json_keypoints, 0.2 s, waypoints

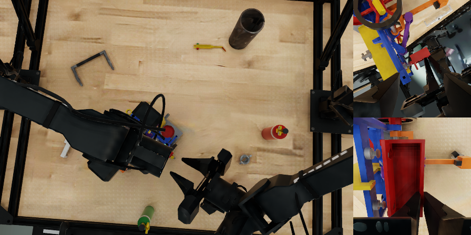R 138 -94 133, 0 -1 -100, 80 -59 1, 3. L 192 32 153, -40 -84 -37, 68 -55 49, 43. Camera 148 21 756, -12 -1 -99, -7 100 0
{"right": {"points": [137.7, -92.8, 252.6, 128.9, -86.9, 132.5, 147.2, -100.5, 132.7]}, "left": {"points": [240.5, 132.0, 197.8, 213.8, 14.4, 168.3, 170.8, 48.9, 137.5]}}

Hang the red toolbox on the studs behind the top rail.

{"right": {"points": [136.5, -92.2, 252.8, 129.3, -87.2, 132.7, 145.3, -99.1, 132.9]}, "left": {"points": [240.3, 132.0, 197.8, 213.9, 14.4, 168.2, 170.5, 49.1, 137.2]}}
